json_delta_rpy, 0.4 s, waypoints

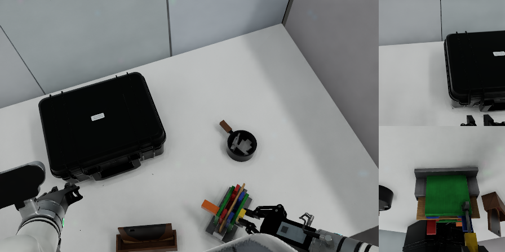R 206 -154 159, 67 54 -50, -63 78 0, 15. L 384 178 177, 62 -1 -79, -2 -100 0, 19. Camera 90 12 841, 45 -17 -88, -35 -94 0

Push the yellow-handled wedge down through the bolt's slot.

{"right": {"position": {"x": 0.4, "y": 0.3, "z": -6.2}, "rotation": {"roll": 0.0, "pitch": -0.1, "yaw": 0.0}, "grip": 0.00}, "left": {"position": {"x": 0.0, "y": 0.1, "z": 0.1}}}
